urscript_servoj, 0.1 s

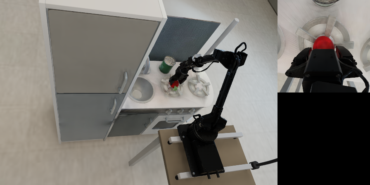R joints -6 35 22 -1 30 -14, 316 -35 60, -1 0 -100, 15 -99 0, 52. Camera -203 501 898, 45 -32 -83, -15 -95 28
servoj([-0.1062, 0.6196, 0.3826, -0.0238, 0.5160, -0.2402])
rq_move(5)

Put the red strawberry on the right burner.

servoj([-0.0961, 0.6699, 0.3844, -0.0390, 0.4419, -0.2289])
rq_move(0)
